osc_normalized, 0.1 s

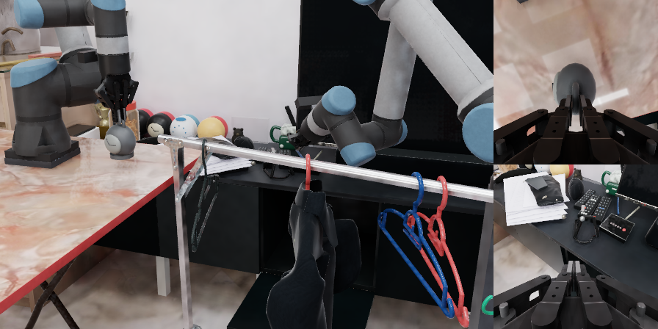R 288 -48 739, 64 45 -62, 57 -82 0, 1. L -25 350 874, 3 -1 -100, 94 -35 3, 8. Camera -1286 -336 1213, 91 26 -32, 27 -96 0

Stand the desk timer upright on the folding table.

[0.000, 0.000, 0.000, 0.000, 0.000, 0.000, 1.00, -0.041, 0.000, -0.013, 0.000, 0.000, 0.000, 1.00]
